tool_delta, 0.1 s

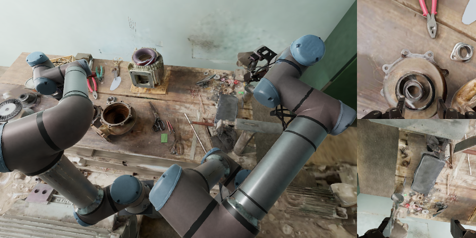R 319 585 537, 1 87 48, -100 2 -3, 87. L -589 837 626, 6 100 -1, 96 -6 28, 51. Camera 1009, -2 85 52, 100 2 0

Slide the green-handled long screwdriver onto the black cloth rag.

L500493502500499499499
